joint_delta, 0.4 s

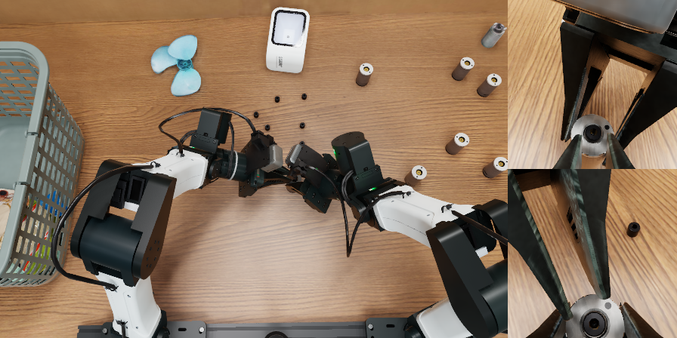R joints 24 98 37 11 -29 -29, 309 -30 46, 33 66 -68, 89 -45 -2, 30. L joints -18 115 55 -3 62 53, 311 -9 67, -7 -91 -42, -99 1 14, 13. Camera 33 29 902, 33 3 -94, -1 -100 -4

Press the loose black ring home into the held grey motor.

R493482508493516511488 L504468510498523512499
